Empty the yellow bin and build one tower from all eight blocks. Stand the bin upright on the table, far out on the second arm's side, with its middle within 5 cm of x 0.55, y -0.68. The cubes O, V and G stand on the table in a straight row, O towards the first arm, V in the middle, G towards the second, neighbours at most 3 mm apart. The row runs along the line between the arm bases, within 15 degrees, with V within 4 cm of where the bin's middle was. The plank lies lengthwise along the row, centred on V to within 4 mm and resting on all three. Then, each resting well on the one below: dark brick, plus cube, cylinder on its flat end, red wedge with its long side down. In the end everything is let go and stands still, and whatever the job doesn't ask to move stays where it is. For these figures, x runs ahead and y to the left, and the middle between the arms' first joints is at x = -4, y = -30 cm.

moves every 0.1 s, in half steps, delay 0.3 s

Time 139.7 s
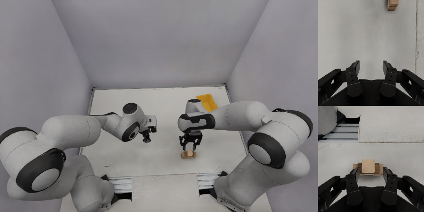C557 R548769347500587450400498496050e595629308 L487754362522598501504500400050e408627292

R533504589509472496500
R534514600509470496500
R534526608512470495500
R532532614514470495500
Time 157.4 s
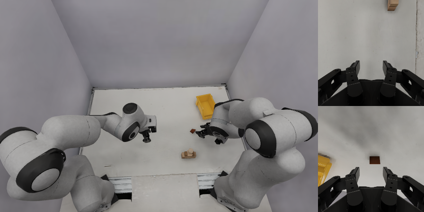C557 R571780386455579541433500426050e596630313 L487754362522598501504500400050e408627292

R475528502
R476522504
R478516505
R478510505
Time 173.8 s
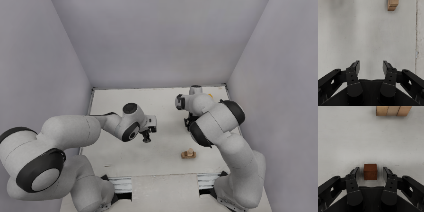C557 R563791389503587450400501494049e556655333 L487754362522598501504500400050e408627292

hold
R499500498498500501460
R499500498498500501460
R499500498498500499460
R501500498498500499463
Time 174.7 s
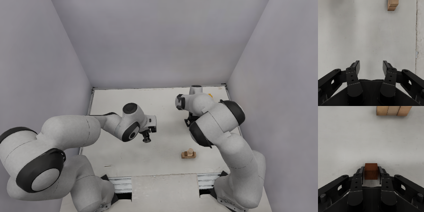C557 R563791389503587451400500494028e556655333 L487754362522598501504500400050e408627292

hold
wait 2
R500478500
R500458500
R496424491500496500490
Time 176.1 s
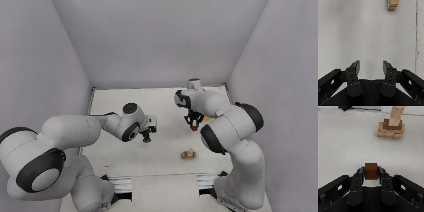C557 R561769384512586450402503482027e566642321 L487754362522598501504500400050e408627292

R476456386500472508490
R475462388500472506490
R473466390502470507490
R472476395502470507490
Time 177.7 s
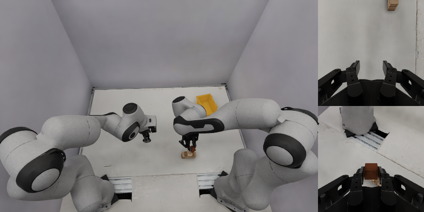C557 R551755343530584455417500444027e604629308 L487754362522598501504500400050e408627292

R491522502507496504490e489498493
R491518502507496506490
R489512501507498506490
R491510502504498507490
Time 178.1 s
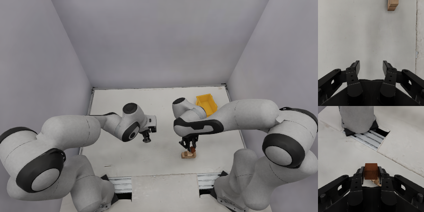C557 R551757343530585456417501444027e603629308 L487754362522598501504500400050e408627292

R491508502504500507490
R491508502504500507490
R492506500503500505490
R495504497
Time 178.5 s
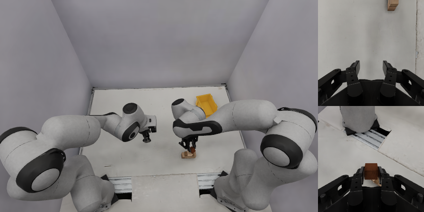C557 R551758343531585457418502443027e601629308 L487754362522598501504500400050e408627292

R495500497
hold
hold
hold
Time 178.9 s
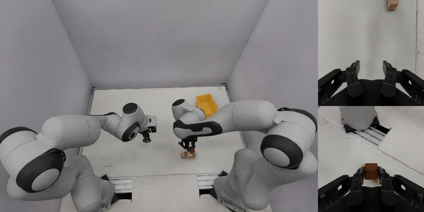C557 R550759344530586459418501443027e601629308 L487754362522598501504500400050e408627292

hold
R500502500
R499506502
R499508502
R499506502
R502506501
R501506502
R501506502
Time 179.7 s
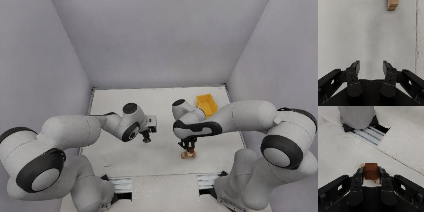C557 R549760343529586459418500443027e601629308 L487754362522598501504500400050e408627292

R501506502
R503506503
R503504503
R501504502
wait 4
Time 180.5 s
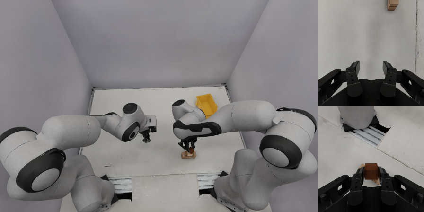C557 R550760343529586459418500443027e601629308 L487754362522598501504500400050e408627292

hold
hold
R498498501499500502522
R498496501499500502522
R498496499500500500522
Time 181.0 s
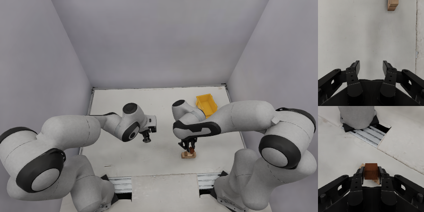C557 R550761344529586458418500443027e600629308 L487754362522598501504500400050e408627292

R498496499502500501514
R499498498500500500506
hold
hold
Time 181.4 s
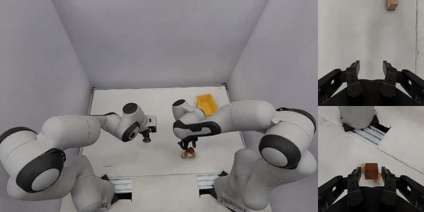C557 R550761344529586458418500443047e600629308 L487754362522598501504500400050e408627292

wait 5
R496478507
R490460516
R492442537
R498430555
R513440570
R526456575
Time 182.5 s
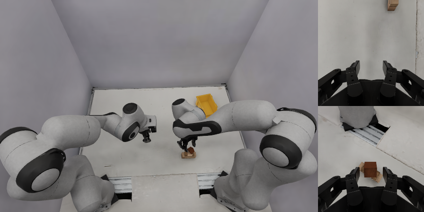C557 R548759345528587459418499443049e601629308 L487754362522598501504500400050e408627292

R535474571502496494500
R540486562500494494500
R536492553500494492500
R531496539501492490500
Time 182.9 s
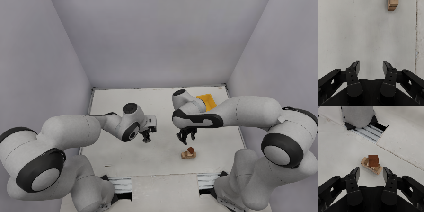C557 R547750353525587458416497445049e602629308 L487754362522598501504500400050e408627292

R528498534501492490500
R525498529501492490500
R527496530498494491500
R527496532498494491500
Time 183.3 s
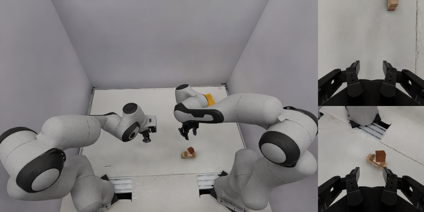C557 R550749359524588458416497446049e602629309 L487754362522598501504500400050e408627292

R529496532498494491500
R527496532500494492500
R524496525500494492500
R522498518498494491500
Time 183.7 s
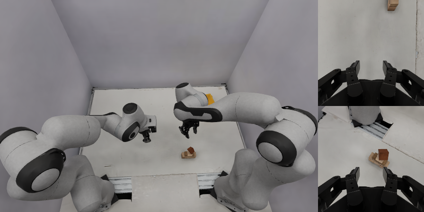C557 R551748362524588458416497445049e600629309 L487754362522598501504500400050e408627292

R521498514498494491500
R520500511498494491500
R520500511498494491500
R520500511498494491500
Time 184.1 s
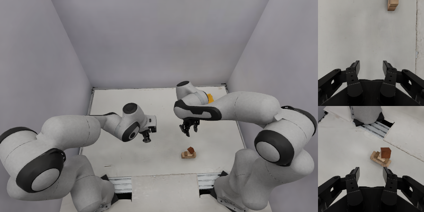C557 R551748364524588459416497445049e599629310 L487754362522598501504500400050e408627292

R516500510500496492500
R510500509502498494500
R505500503
hold
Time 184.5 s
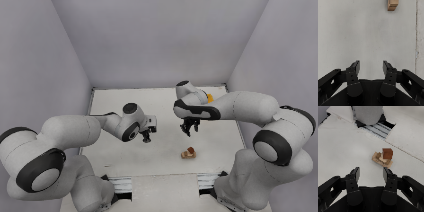C557 R553748365527587458417498444049e598629310 L487754362522598501504500400050e408627292

hold
R497498497
hold
hold
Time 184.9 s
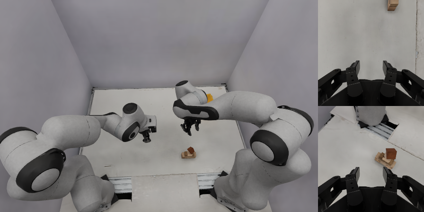C557 R554748366529586459418501443049e597629310 L487754362522598501504500400050e408627292

hold
hold
hold
hold
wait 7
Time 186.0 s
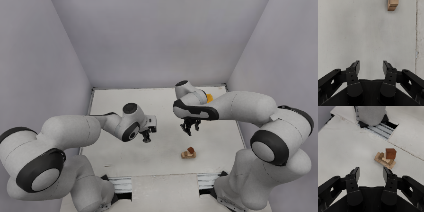C557 R554748366529587459418501443049e597629310 L487754362522598501504500400050e408627292

hold
hold
hold
hold
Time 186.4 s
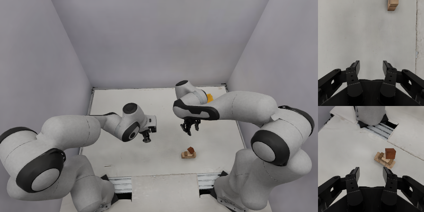C557 R554748366529587459418500443049e597629310 L487754362522598501504500400050e408627292

done
